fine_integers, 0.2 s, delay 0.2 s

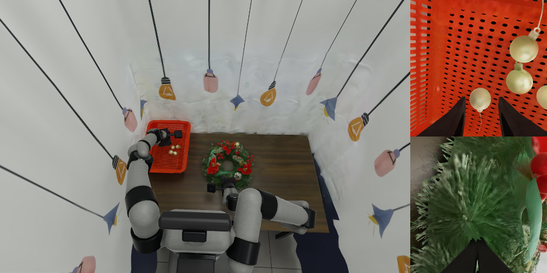R 328 -121 44, 67 11 -73, 73 4 68, 0. L 557 225 45, 23 -12 -96, -96 -19 -21, 33. Camera -106 -37 1244, 51 3 -86, 4 -100 -1
32774,-12050,4396,17413,18860,7909,0,55702,22457,4461,-23428,19693,-4011,3337

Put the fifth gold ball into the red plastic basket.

31708,-12147,3317,17671,19098,7636,0,55597,21594,9420,-23420,19813,-4027,3402
